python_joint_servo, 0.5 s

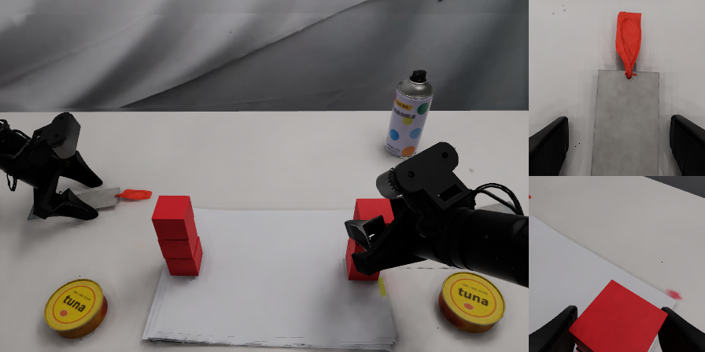R joints 22 85 -27 -24 -21 15, 328 -128 113, 68 45 -57, 55 -83 0, 54. L joints 15 141 -103 -36 66 111, 474 311 13, 13 -54 -83, -98 -22 -1, 71. Camera 10 -13 488, 73 4 -69, 1 -100 -4
right.servo_j([0.387, 1.490, -0.479, -0.414, -0.370, 0.268])
right.gripper.move(0.054)
left.servo_j([0.258, 2.459, -1.800, -0.633, 1.148, 1.940])
left.gripper.move(0.071)

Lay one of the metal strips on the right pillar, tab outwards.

right.gripper.move(0.013)
left.servo_j([0.304, 2.446, -1.753, -0.652, 1.147, 2.001])
left.gripper.move(0.072)
